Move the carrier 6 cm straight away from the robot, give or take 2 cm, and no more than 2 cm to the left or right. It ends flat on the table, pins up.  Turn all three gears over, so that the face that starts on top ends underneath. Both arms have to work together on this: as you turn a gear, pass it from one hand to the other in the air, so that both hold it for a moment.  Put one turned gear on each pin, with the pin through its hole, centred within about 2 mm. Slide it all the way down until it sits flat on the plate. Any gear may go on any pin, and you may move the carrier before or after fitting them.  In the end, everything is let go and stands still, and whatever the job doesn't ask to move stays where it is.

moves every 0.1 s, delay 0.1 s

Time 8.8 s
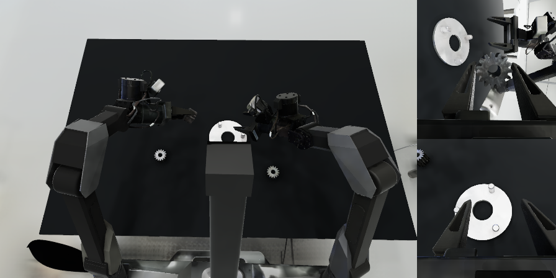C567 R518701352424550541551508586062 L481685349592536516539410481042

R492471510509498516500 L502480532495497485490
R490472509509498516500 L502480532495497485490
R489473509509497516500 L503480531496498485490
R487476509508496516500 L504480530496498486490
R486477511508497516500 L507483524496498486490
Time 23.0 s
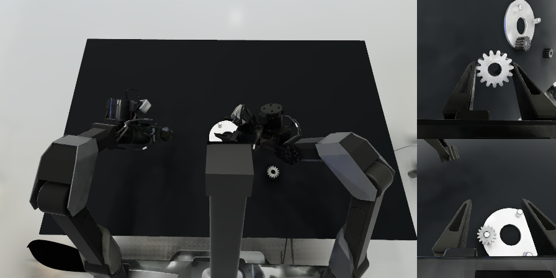C567 R502694344417537542548509587062 L461702341563571530577442474042

R502477519508498516500 L513474527495499482490
R501479519508497515500 L513475527495499482490
R500482519508497515500 L514476526495499482490
R499481521508497516500 L515475526496499482490
R498482521508497516500 L516475526496500482490
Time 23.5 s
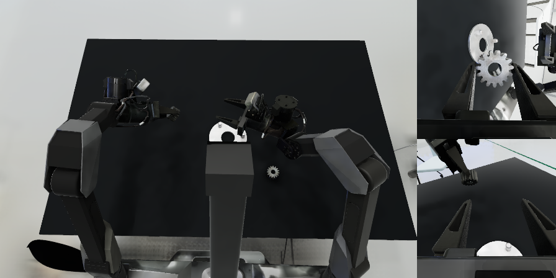C567 R503679352408504540540508591062 L469689353583550525555418485042

R497484522508497515500 L516475526496500482490
R494485522509497515500 L517476526496500482490
R492486522509497516500 L518477525497500482490
R489493518507497514500 L518479521498500484490
R487500515506498511500 L516483515499501487490
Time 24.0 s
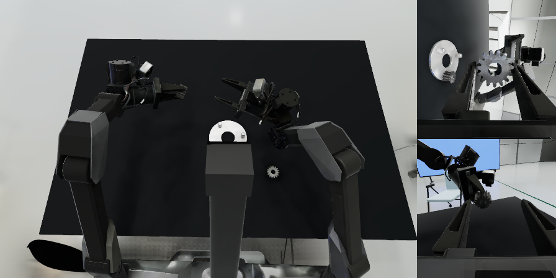C567 R501668362410471532532504595062 L476678365594525523527404496042

R488502511504498508500 L514486511499501489490
R490502507503498506500 L510489508500501492490
R491502504502499504500 L510491504500501492490
R491503502502499503500 L510492503499501492490
R491503500501499503500 L510493501500501493490
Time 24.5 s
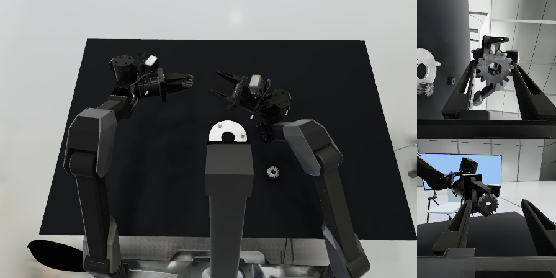C567 R497667367413459528530501595062 L481673370597510523510401501042

R491503501501499503500 L508493501500500493490
R491503501 L508493502499500493490
R492502501 L508494500499500493490
R493502500 L509496499500500492490
R495502500 L507497498501501495490
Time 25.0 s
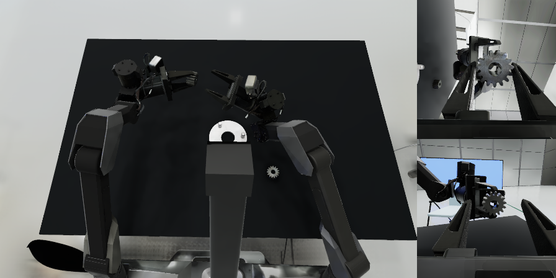C567 R494667367414455526529501596062 L484671371597499523498400505042

R496502500 L504498499
R498502500 L501496499
R498501499 L501494499
R498501499 L501494499
R498501499 L501494499
L501494499
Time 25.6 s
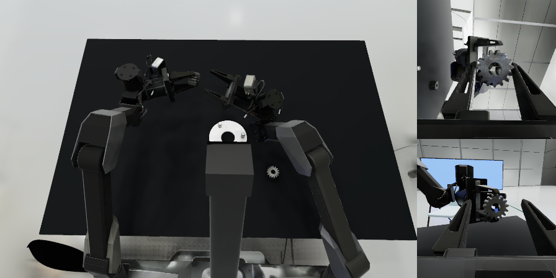C567 R493667367415455526529501596062 L485672371597496523495400505042

L501495499
L501496499
L500498499
hold
hold
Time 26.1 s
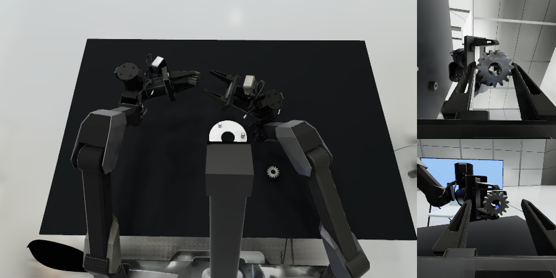C567 R493667367414455526529501596062 L486671371597496522495400504042

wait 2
R492502503
R484504506
R477506508
R474507508
R480506506
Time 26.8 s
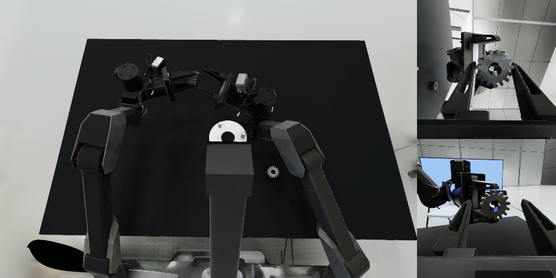C567 R487668370414456527529501596062 L486671371597496522495400504042

R487504503
R495502502500500501466
R499499500501500501466
R500500500500500501478
R501499501500500500487
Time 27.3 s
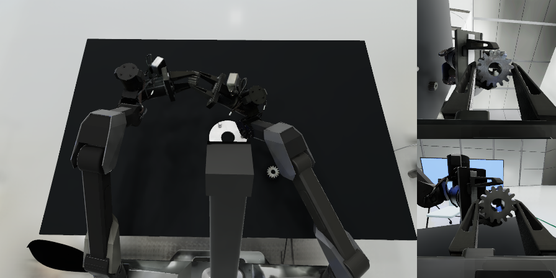C567 R482670371414455526529501596042 L486671371597496523495400504042

R501499501500500500487
R501499501500500500487
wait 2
R501498500 L501501500500500500522
R501498500 L501502500500500500522
R505499499 L498503501499500500516
R509496498500501499490 L495505502
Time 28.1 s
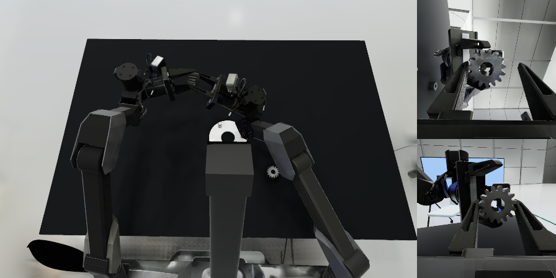C567 R481671371414456526528502596042 L486670371597495522494400503061

R517496495497503492490 L490506505
R524497493494504486490 L485506508
R530499492491505484490 L481504510501497501500
R532502492491505483490 L480502509501497501500
R529502489492505484490 L483505507
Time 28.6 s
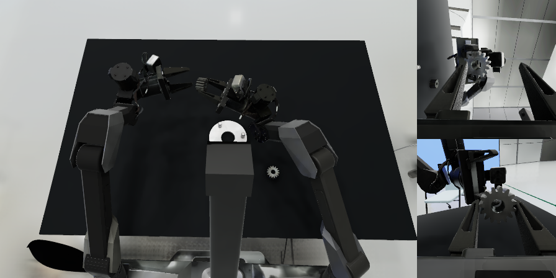C567 R489675368409477534534507594042 L481670372598495521494400503063

R528499488493505485490 L486506507
R527501487493504485490 L491507506
R526503487493504484490 L493509505
R525505488493505484490 L496509504
R524506488493505485490 L498509504
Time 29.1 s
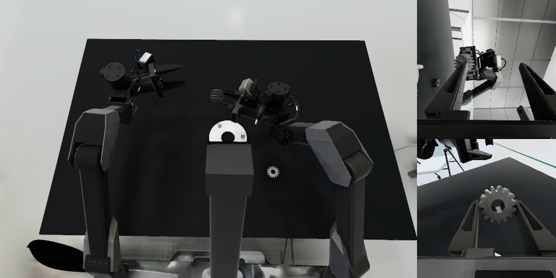C567 R501683362410512543544511589042 L476669373597495522494400502063

R522507487493504485490 L499508503
R522509488492504484490 L499508503
R521509488492504484490 L499508503
R520509489493504485490 L499507502
R519510489493503485490 L499504502
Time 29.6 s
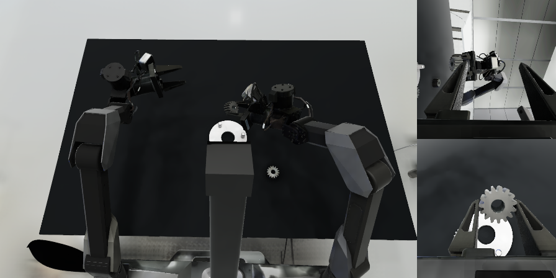C567 R512692357423545545555511583042 L476670373597495522495400503063

R517511489493503485490 L499502501
R515512489493503485490
R514514489493503485490
R512516490492503485490
R509518492492503485490
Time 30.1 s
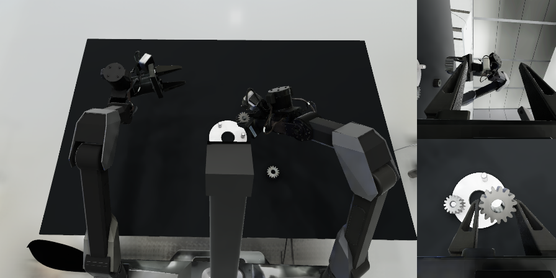C567 R522702351444572541564505577042 L476670374597496523495400503063

R503512495495502491490
R500512496496501494490
R500513497496501494490
R500514498496501493490
R499510498497501495490
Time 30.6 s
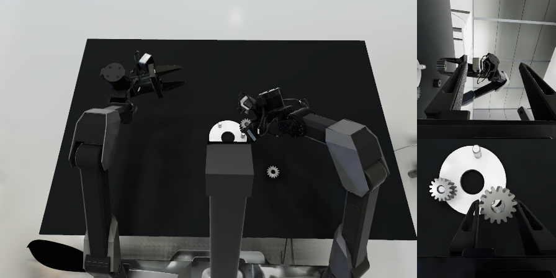C567 R525709349459584536568501574042 L476670374597496523495400503063

R497507499
R497506499
R498506499
R499507499499499499490
R500505500
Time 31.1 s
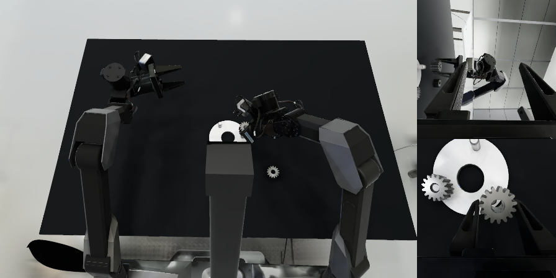C567 R524714349463586534568501573042 L476671374597496523495400503063

R499505501
R500504501
R500503500
hold
hold
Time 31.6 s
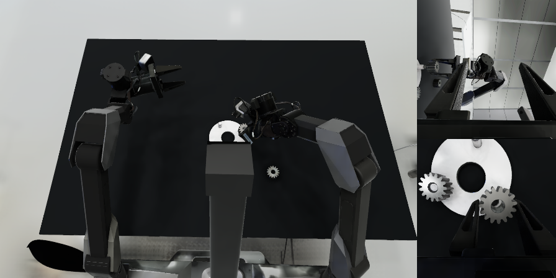C567 R524716348463587533568501573042 L476671374597496523495400503063

hold
hold
R499500499500500499490
R499502498499500498490
R500503497498500498490
R500505497497500497490
